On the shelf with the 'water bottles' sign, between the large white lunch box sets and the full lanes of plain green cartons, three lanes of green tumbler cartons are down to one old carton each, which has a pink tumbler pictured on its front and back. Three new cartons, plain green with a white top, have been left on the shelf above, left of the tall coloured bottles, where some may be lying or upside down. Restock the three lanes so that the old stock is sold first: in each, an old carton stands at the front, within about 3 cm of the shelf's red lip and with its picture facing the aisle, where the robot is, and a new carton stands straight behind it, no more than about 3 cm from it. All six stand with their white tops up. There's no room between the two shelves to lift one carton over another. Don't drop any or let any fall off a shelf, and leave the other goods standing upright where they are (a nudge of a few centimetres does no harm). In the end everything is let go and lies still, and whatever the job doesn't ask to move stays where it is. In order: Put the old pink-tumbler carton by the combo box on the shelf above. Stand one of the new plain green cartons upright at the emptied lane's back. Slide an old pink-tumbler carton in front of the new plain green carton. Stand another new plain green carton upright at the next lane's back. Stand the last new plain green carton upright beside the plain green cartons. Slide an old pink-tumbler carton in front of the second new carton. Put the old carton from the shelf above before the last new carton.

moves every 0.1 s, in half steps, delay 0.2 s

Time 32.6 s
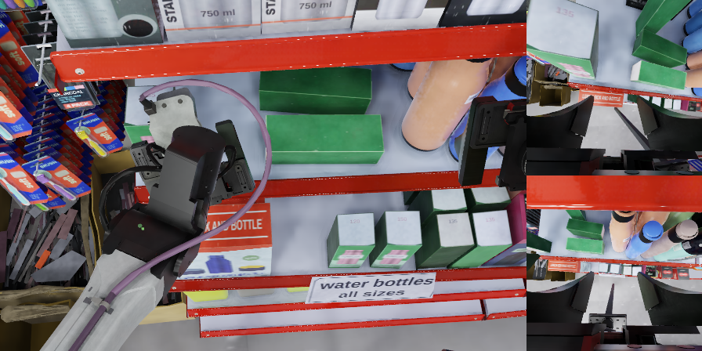C568 R566647329490556582599501511087 L480686335502564577595475519086

L585540502465474466500
L585542502461474463500
L588544499460474460500
L582544500458474460500
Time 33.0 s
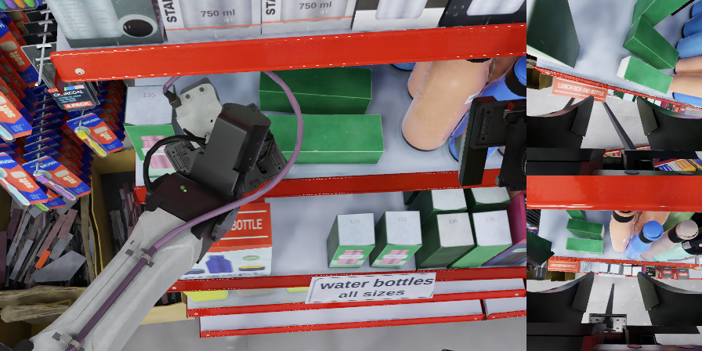C568 R566647329490556582599501511087 L493689338504573569587464534086

L576542498456476458500
L564538498456476458500
L556536498454478457500
L548532498454476457500
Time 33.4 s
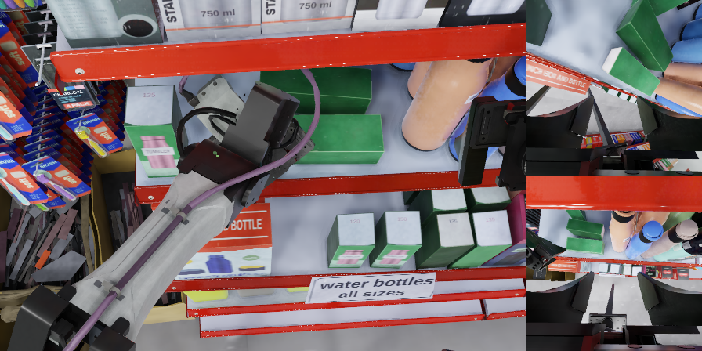C568 R566647329490556582599501511087 L504693341511581558573454550086

L538530502454476457500
L532528503452474459500
L532526503452474459500
L530526503452474459500
